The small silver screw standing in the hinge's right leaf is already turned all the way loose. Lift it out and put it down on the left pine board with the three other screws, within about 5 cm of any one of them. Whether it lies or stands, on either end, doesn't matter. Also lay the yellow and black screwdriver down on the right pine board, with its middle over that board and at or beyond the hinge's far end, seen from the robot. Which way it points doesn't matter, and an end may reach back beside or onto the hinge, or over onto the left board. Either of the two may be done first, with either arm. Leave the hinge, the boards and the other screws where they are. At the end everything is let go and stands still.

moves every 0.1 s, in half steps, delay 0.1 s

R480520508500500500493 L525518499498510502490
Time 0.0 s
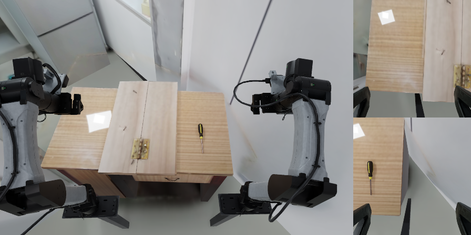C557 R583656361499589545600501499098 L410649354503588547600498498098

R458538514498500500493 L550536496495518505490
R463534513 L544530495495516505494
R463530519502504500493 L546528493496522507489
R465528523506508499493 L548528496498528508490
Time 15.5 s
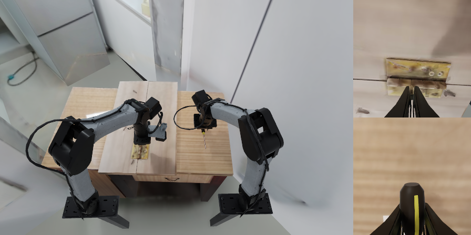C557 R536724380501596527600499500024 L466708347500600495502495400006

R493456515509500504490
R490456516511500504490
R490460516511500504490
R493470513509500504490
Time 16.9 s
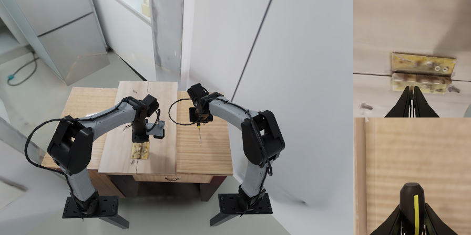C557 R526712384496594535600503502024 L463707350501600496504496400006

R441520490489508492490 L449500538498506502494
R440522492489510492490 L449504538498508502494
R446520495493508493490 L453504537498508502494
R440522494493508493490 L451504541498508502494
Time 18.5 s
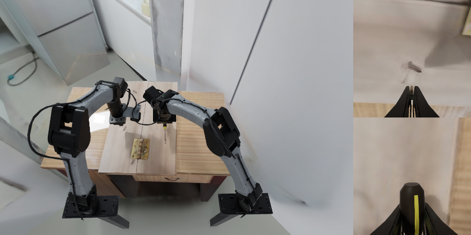C557 R489717384497595531600502501024 L437711373500600495503495400006

R498546502499504496490 L491530504
R500550500499504494490 L492532498
R500552498499504494490 L493536496
R503550496497502493490 L493532494
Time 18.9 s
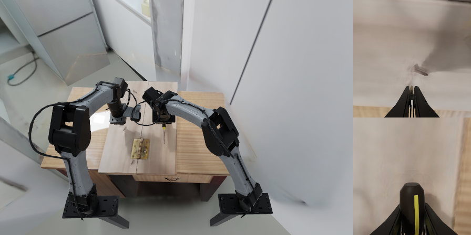C557 R488719385497595532600503500024 L437713374501600496502496400006

R505552495497502493490 L493530494
R507556493496502491490 L493528494
R507554493496502491490 L493526494
R509550494496502491490 L493522494
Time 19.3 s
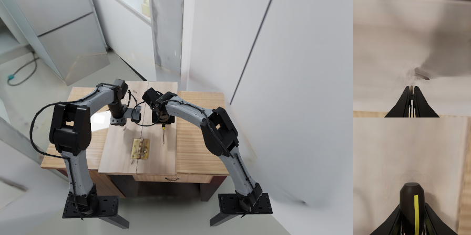C557 R487720385497594533600503500024 L437715375501600496502496400006

R509544494497502493490 L491520494
R509540494497502493490 L491518494
R510540492497502493490 L491518492
R507534493497502493490 L491518492
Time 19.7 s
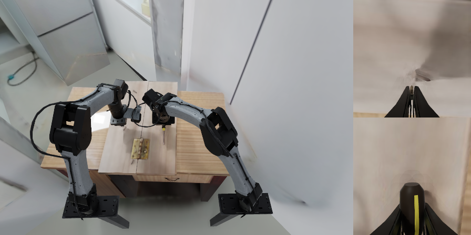C557 R487722385497595532600503500024 L437716375501600497502497400006

R507532495497502493490 L493516493
R505524495497502493490 L496510497
R503514496 L500502500
R502504498
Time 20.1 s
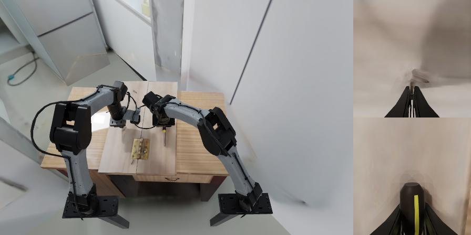C557 R488725385500595531600500500024 L436718374500600495501495400006

hold
hold
R502502498500500500527 L502500500502498500518
R502502498500500500527 L502500500502498500518
R502502498500500500523 L502500500500498500514
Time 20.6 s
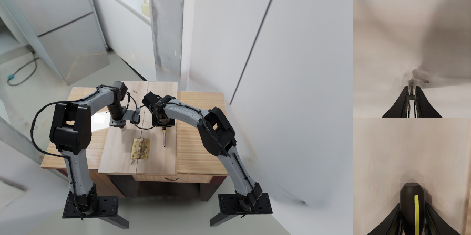C557 R488726385500595532600500499038 L436718374501600495501495400016

hold
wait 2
R498486498 L500480500
R498470498 L500464500
R501438494 L501434496
